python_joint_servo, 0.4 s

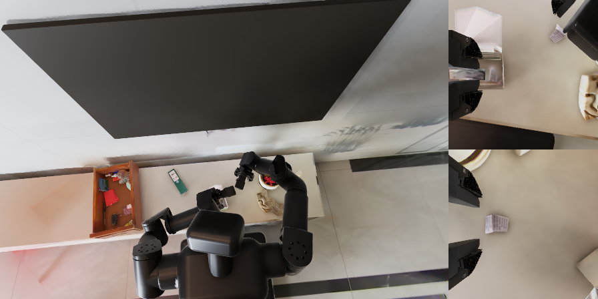R joints -79 -20 134 -60 5 -14 37, 452 -170 51, 0 1 -100, 45 89 1, 48. L joints -30 19 -73 -113 -31 89 -62, 295 -4 138, 4 -20 -98, -98 -19 0, 16. Camera 50 -22 1456, 40 -3 -92, -10 -100 -1
right.servo_j([-1.384, -0.345, 2.338, -1.054, 0.082, -0.239, 0.645])
right.gripper.move(0.048)
left.servo_j([-0.522, 0.327, -1.269, -1.978, -0.549, 1.559, -1.078])
left.gripper.move(0.016)

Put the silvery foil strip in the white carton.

right.gripper.move(0.049)
left.servo_j([-0.395, 0.262, -1.210, -1.853, -0.653, 1.436, -1.064])
left.gripper.move(0.010)
